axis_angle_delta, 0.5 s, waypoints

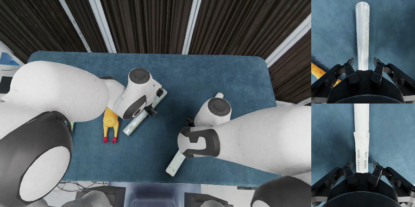R 357 -185 30, 0 0 -100, -53 -85 0, 68. L 449 72 39, 1 1 -100, -59 -81 -1, 66. Camera 148 -12 850, 39 4 -92, 7 -100 -1

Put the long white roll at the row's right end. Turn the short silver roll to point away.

right position: 0.5 0.3 0.2; rotation: 0.53 -0.76 0.37 0.5
left position: 0.4 -0.3 -0.8; rotation: -0.79 0.59 0.15 0.5
